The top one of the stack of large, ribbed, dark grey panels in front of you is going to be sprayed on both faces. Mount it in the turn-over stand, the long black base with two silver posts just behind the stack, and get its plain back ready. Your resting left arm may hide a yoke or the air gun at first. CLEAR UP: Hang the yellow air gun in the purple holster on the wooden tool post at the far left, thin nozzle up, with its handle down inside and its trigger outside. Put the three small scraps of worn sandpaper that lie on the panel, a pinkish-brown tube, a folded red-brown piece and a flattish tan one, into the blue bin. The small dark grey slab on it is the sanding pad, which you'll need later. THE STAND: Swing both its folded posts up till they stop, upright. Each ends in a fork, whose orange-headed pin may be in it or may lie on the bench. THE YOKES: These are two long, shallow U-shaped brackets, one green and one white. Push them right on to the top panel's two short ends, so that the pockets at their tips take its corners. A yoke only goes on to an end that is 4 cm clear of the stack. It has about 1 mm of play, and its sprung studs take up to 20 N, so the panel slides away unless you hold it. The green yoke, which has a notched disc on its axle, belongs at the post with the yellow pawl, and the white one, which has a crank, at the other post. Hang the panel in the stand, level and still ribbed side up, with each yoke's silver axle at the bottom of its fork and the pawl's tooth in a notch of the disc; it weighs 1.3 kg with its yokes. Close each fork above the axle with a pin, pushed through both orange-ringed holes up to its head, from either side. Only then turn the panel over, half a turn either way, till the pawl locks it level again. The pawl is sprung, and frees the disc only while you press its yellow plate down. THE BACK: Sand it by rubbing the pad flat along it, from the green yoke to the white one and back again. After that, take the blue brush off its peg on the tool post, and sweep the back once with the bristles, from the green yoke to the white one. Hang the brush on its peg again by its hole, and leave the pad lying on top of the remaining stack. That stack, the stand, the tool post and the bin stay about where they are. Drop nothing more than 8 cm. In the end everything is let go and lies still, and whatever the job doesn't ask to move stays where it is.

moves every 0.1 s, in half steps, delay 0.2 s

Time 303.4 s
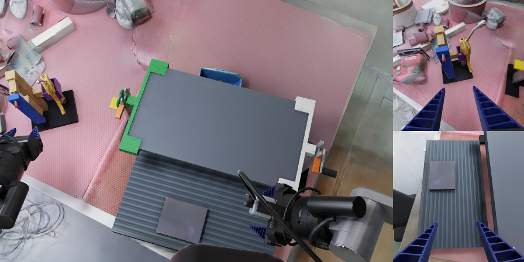C572 R531729273444581517526498597069e620647228 L394719325487560579599502514049e382631228

R456536502500502502517 L480530543506482498500e503520566
R448544495498500502509 L476540549506482500500
R472530497 L481524529502488500500
R472530501500500500517 L490508506
R460540504502502500517 L496502498
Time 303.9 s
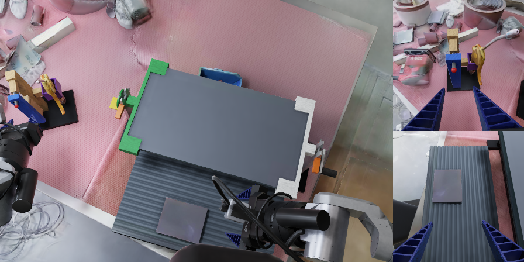C572 R519737272441580516525500597089e616661238 L390725334478557579596500527049e382635238

R448548497500502500510
R472532501
R472532501
R460542506
R452544498498500500500
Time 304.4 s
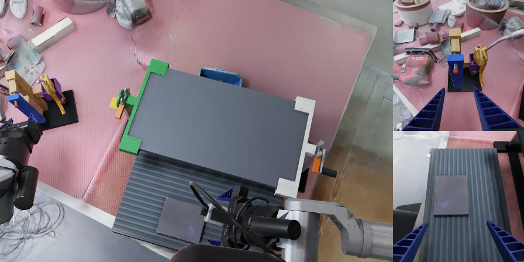C572 R509744272441579517526499597102e610672245 L389725334478557579596500527049e382635239

R474532501
R480528505e480538499
R480528505e478540499
R478524505
R486522507
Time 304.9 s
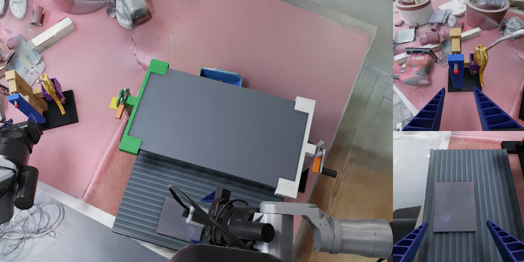C572 R498752271440579515525500597102e602682249 L389725334478558579596500527049e382635239

R490520504
R494518504500502500500
R496514504
R498514504
R498512504
